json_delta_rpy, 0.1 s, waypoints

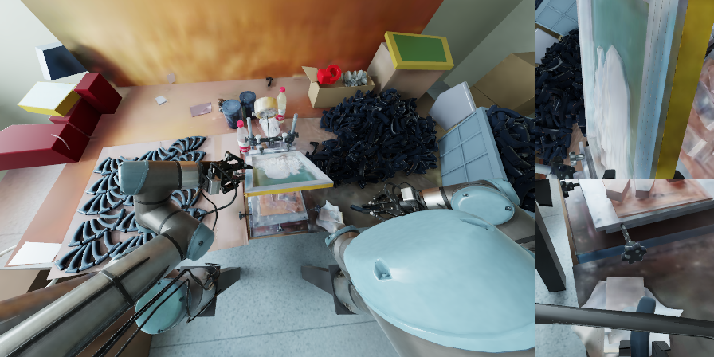R 274 -368 148, 11 58 -81, 98 -18 0, 18. L 374 95 278, 36 -75 -56, -63 25 -74, 36. Camera 106 29 741, 46 -1 -89, -1 -100 0

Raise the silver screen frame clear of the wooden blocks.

{"right": {"position": {"x": -13.9, "y": 12.3, "z": 22.1}, "rotation": {"roll": 0.0, "pitch": -0.2, "yaw": 2.1}, "grip": 0.01}, "left": {"position": {"x": 20.7, "y": 2.1, "z": 34.6}, "rotation": {"roll": 3.3, "pitch": 6.9, "yaw": 4.5}}}
